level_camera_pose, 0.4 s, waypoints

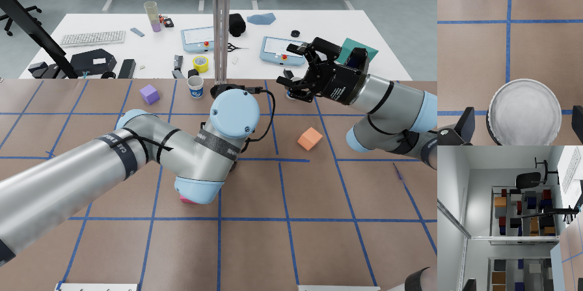R 154 308 404, -87 1 50, 0 100 0, 87. L 24 498 339, 0 87 50, 100 0 -1, 88. Camera 734, 0 87 49, 100 0 0
R539577351413501550500600500087 L506625335500587550600500499088

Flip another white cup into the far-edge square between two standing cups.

R539577351413500550500600499087 L506625335500587550600500500062
